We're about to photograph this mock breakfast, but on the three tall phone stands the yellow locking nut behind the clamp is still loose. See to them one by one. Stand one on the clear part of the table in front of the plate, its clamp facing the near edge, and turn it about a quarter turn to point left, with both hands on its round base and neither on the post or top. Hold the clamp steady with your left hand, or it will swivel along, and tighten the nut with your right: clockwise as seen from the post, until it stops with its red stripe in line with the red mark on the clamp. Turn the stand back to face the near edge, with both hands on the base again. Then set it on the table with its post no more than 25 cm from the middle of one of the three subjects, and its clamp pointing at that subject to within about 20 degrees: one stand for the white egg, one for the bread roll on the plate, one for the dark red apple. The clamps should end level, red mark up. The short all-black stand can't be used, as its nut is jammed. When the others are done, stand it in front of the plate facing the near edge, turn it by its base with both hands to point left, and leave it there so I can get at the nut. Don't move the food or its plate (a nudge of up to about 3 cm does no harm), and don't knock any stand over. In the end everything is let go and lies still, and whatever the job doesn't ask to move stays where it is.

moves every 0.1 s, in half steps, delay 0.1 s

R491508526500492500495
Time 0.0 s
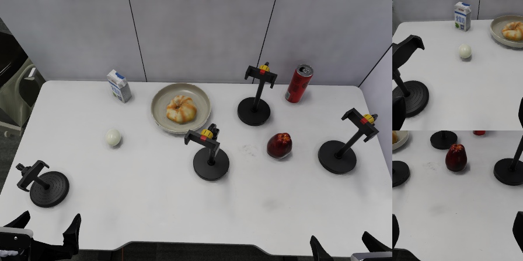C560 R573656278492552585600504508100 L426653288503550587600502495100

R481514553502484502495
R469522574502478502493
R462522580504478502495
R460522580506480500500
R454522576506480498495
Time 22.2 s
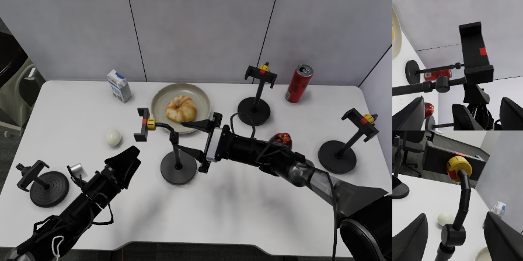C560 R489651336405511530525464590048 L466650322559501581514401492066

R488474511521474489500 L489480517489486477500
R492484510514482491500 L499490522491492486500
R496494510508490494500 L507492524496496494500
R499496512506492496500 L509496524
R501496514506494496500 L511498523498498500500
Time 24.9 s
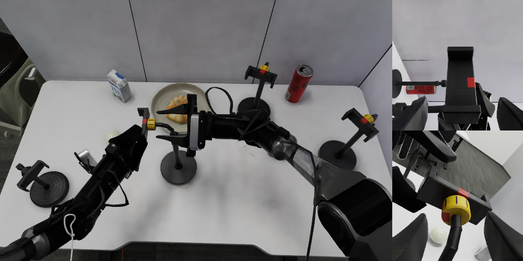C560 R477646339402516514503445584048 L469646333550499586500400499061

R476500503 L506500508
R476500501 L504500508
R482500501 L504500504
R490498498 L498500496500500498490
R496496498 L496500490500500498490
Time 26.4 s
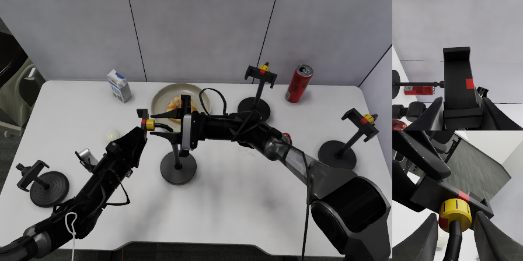C560 R473647339402516514504446584029 L469645333550498587499400498031

R500494502502500500494
R502494502502502500494
R500494502502500500494
R500496502462500502504
R500496500422500504500
R500496498390498505500
R498496498378498506500
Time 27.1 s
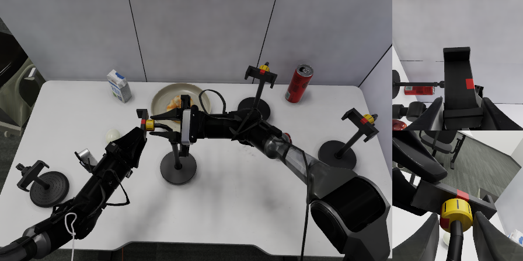C560 R473647339402519511504466594027 L469645333550498587499400498031

R498494498374498508500
R500494500372498508500
R500494500408498506514
R500494502446500505510
R500496504514500501505
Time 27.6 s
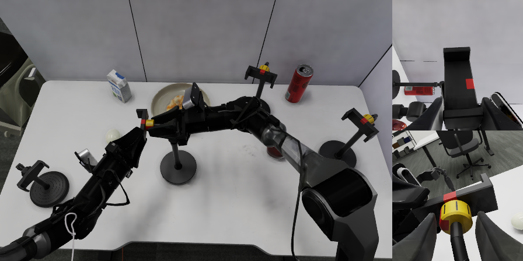C560 R473646338402518497505542591035 L469645333550498587499400498031

R500504502564500499500
R500508502596500495500
R502506504608502495500
R500506500612500495500
R498506500612500495500
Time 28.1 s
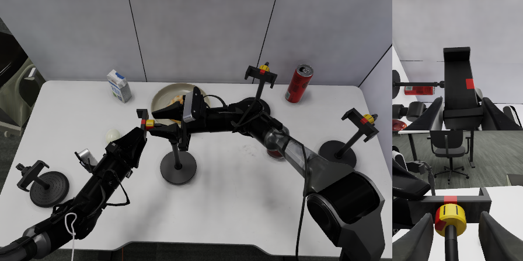C560 R474645339402518506505495600038 L469645333550498587499400498031

R498506500580500494483
R498508500546502496483
R500506502480502499491
R502504504432502501494
R500504502400500503494
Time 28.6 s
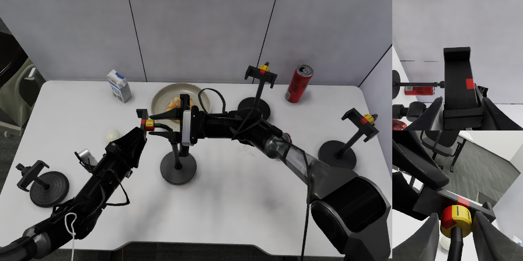C560 R473645338402517510503461592027 L469645333550498587499400499031

R500506504388500503494
R500506502384498506504
R500506502382498506500
R500506502414498504514
R500506500448498500511
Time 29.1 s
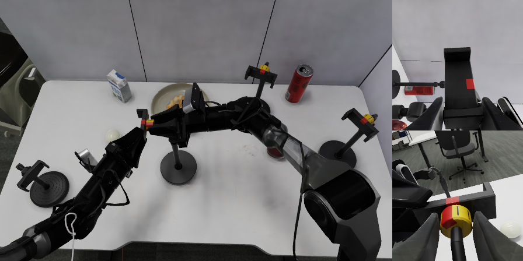C560 R473645338402517498504533594030 L469645333550498587499400499031

R500506500478498501505
R502508500490498500500
R502510500
R502510500
R502510500
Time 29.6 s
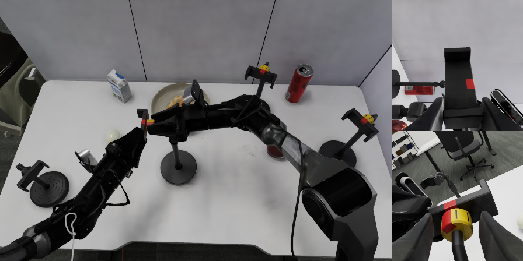C560 R473645339401516497505546588038 L469645333550498587499400498031

R502510500
R500506500
hold
hold
R500500500536500498500
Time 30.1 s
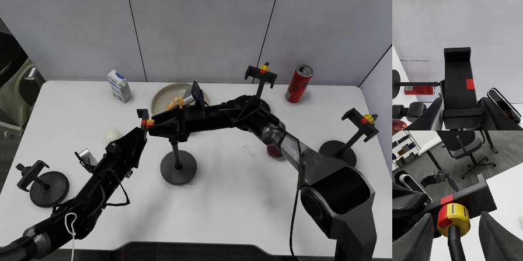C560 R473646339401516495504548588038 L469645333550498587499400498031

R500500502574502496500
R500500502602502495500
R500498502612504495500
R498496500614504495500
R498498500616504494500
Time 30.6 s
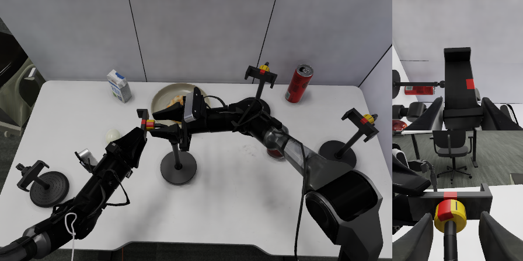C560 R474647339402518504504497600038 L469645333550498587499400498031

R498496500584504496483
R498496498550502498483
R498496500484504499491
R498494500436502501494
R498494500404502503494
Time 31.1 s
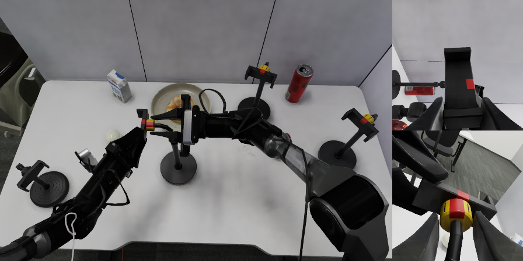C560 R473647339402517510503462593027 L469645333550498587499400499031

R496494498390500503494
R498494498388500503504
R498494500386500503500
R498494500414502504490
R498494500440504503490
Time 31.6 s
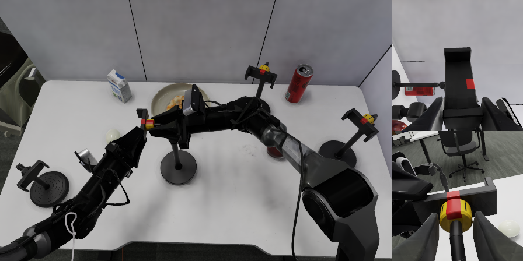C560 R473647338402519497502528596028 L469646334550498587499400499031

R498494502466504502514
R500494502472504501511
R498496502484504501506
hold
hold
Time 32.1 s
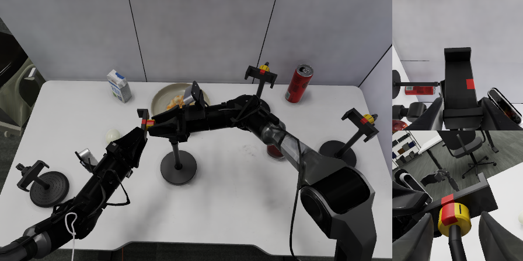C560 R473646338402517495504548588038 L469645333550498587499400498031

hold
hold
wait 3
R516498501500500500508 L498500500500498500530
R532494502500500500508 L498500500500498500530
R544492502516500501500 L487496483502500500520
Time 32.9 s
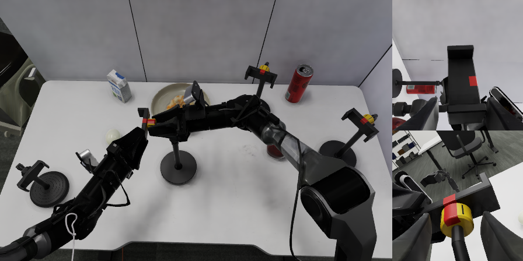C560 R474646339402517496504548587043 L469647333551500586500400500049

R548490496534500500500 L476490467
R548490492546500500500 L478498457506504508500
R546492490550500500500 L486508455511508516500
R548496492550504498500 L500516468513512523500
R550502494550510498500 L511520479515516529500
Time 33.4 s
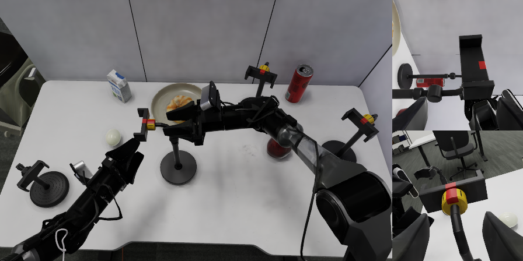C560 R483645339402517501506527596045 L467650325554503584506400500060

R546520496540524500500 L518516495518518531500
R542534498530534503500 L522518503518518531500
R534546498516542503500 L524520509517520529500
R528550497506546504500 L525518515517520529500
R520550495496546504500 L525514521519522529500
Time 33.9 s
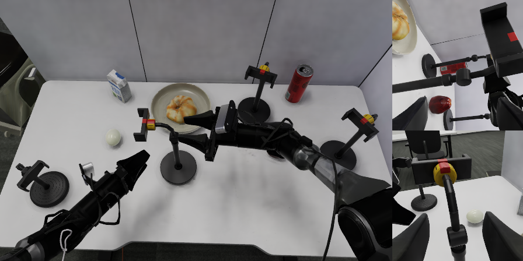C560 R492651338404515524525508596045 L470659323562513577528404493060

R514550491490544504500 L525514525519522527500
R510550492486542505500 L521516529519524527495
R510550492484542505500 L520518531519524525495
R508550492482542505493 L518518533519526525491
R508550490480542505493 L518520533519526525493
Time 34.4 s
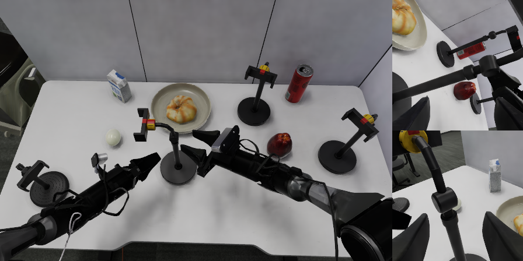C560 R494662337416516552554518582044 L474668327571523567546413482054

R507550488478540503493 L514522535519526525491
R507554488478540503500 L512524537519526523494
R505558486478540501494 L508524538519528523492
R505562484476540501495 L506526540519528523494
R505564482476540499494 L504528540519528521491
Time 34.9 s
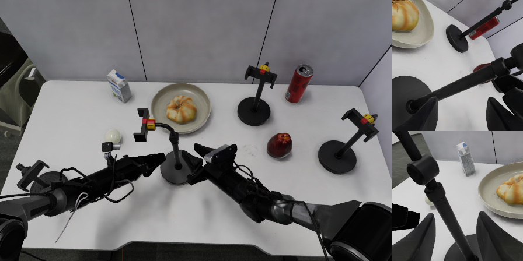C560 R495672335434524571575532558033 L476677333577533555557425467040

R505566480476540499500 L502530540519528521494
R505564478476540499494 L500532540519528521491
R503560478478540499500 L500532540519530521494
R501552478480542501495 L498534540517530521493
R501550478482542501500 L496538542517528521495
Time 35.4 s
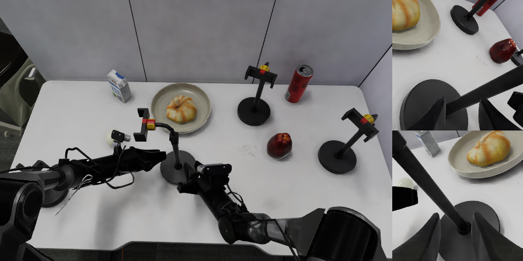C560 R496686330457539581587542526024 L476687340580543542560438449027

R501546478484540499500 L492538540517526521500
R501540480486536499500 L490534537515524519500
R503530484490528498500 L490526533513520517500
R503524486492522496500 L491518528513516513500
R503518488496516496500 L493512524510510510500
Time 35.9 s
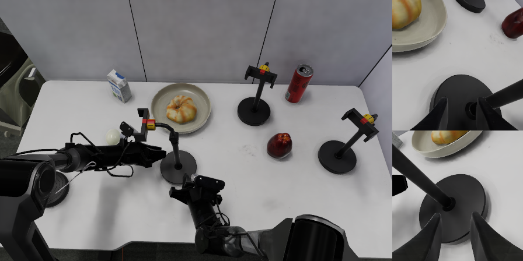C560 R496695325478550584589545497022 L475696345580551531557450435023

R502514490498512496500 L493508522508508506500
R502512492498510496500 L493506520508506506500
R502510492498508496500 L493504520508506506500
R502510492500508496500 L493504520508506506500
R500512492500508494500 L493504520508508506500
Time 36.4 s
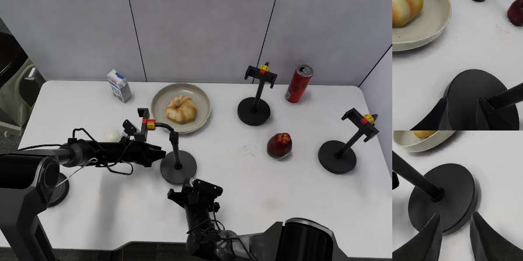C560 R496699322486555582588545485022 L475700347579555527555455430023

R500506496502506494500 L493500518508504504500
R500502498502502494500 L495496516506502502500
R502498502504500496500 L497492514
R502496502506498496500 L497490514
R500496502506498496500 L497490514
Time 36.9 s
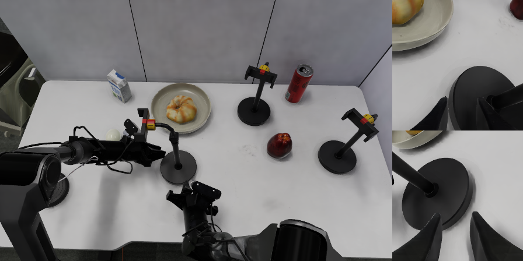C560 R496701321489557582588544481022 L474701348578557525554457428023

R500496502506498496500 L497490514
R500498502504498496500 L498492510
L500496506
L500496502
hold
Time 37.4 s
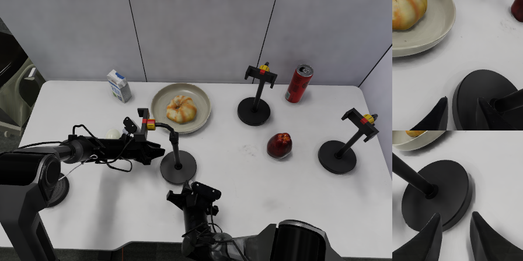C560 R496700321490556583588543482022 L474700350578556527555458428023

hold
hold
hold
R495520520 L520520507
R490540541 L539540516
R486546541 L536548508
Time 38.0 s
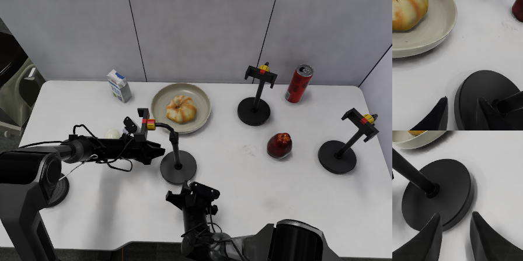C560 R495702322490555583589542484022 L475702350579556527554458427023

R488542535 L528544497
R487530525 L519534487
R487520521 L519530481
R491512524496498504500 L517522473498496500500
R495508528496494504500 L513516471498492500500
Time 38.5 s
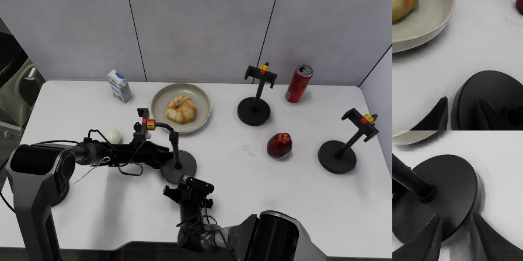C560 R493708328490554584590541484022 L480708350579555528554459427023

R500506532496488504500 L507512470496486500500
R502508534496482502500 L508512460494484502500
R505508530496474502500 L510512451494482502500
R509508526494470502500 L511510445494482500500
R507508524494464500500 L517510437496480498500
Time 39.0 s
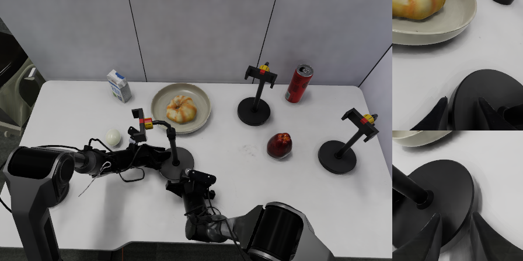C560 R493708334481553582591542495022 L477708351572554543567460438023

R505508522494462500500 L521510433496478498500
R501508520494460500500 L525510429494476498500
R499508518494460500500 L531510428494476498500
R495508514494458500500 L535510426494478498500
R490508510494456498500 L539510426496480498500
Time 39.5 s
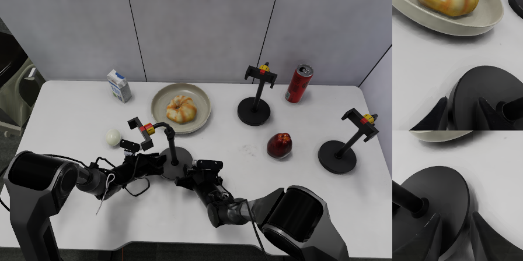C560 R495708339460553575589542518022 L473708347556554563582458462024

R484508507496456498500 L543510426496480500500
R478508501496454496500 L543510430496480500500
R472506499496452496500 L545510432496482500500
R466506498496452496500 L543512436494482502500
R462506494498452496500 L545512440494480502500
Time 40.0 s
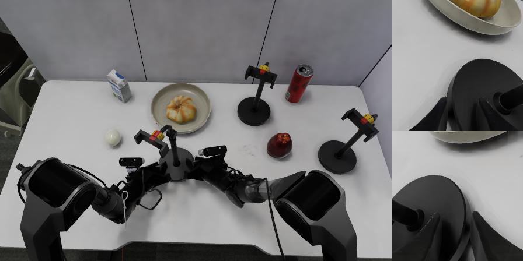C560 R496708345442554561581542540022 L473708340537553576589457487024

R457506490500450498500 L545512444494480502500
R453506486500450498500 L548510450494480500500
R453506484498448498500 L548510458496478500500
R453506480498452498500 L548510466496478500500
R455508476496454500500 L549510470494480500500
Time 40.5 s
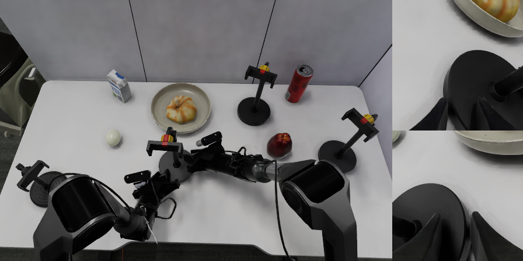C560 R493708349428555543568541561023 L475708334516553583590458510024

R473506481496466502500 L537506472494490500500
R494504490496476502500 L525502473
R516488495494486502500 L510486467496508498500
R534470504494494502500 L496468462496510498500
R546456504 L490456450496508498500
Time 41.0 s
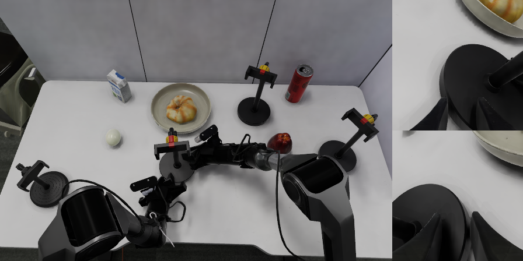C560 R492708350422556529556540573022 L478707330509554584589458518023

R550442504 L483454447
R538456504 L486474459
R524476503 L491490476
R512488501 L493502486
R510492504 L498504490
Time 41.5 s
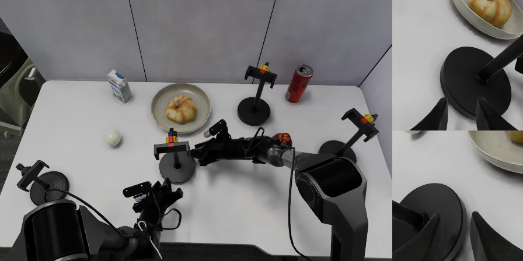C560 R497702349421556526554541573022 L477700324511554583589457516023

R510490504 L498504490
R508490506 L498502490
R508492506 L498502492
R504494504 L498502496
R502498502
